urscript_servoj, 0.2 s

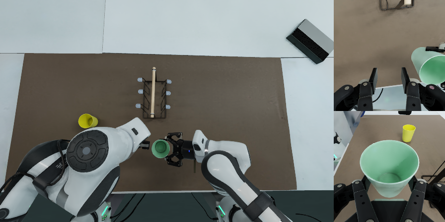R joints 52 -10 -17 -141 86 139 -120, 389 17 192, 2 87 -49, 100 -2 1, 68. L joints -17 -12 -19 -115 -7 105 -24, 417 119 272, -3 -6 -100, -11 -99 6, 44. Camera 457 13 876, 14 -3 -99, 0 -100 3
servoj([0.9012, -0.1748, -0.2966, -2.4533, 1.4947, 2.4263, -2.1016]) # right
rq_move(57) # right
servoj([-0.2983, -0.2013, -0.3299, -2.0056, -0.1284, 1.8311, -0.4127]) # left
rq_move(128) # left

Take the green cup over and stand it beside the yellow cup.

servoj([0.9163, -0.0957, -0.2848, -2.3887, 1.5251, 2.4218, -2.1057]) # right
rq_move(175) # right
servoj([-0.3088, -0.2419, -0.3398, -2.0576, -0.1568, 1.8754, -0.4449]) # left
rq_move(129) # left
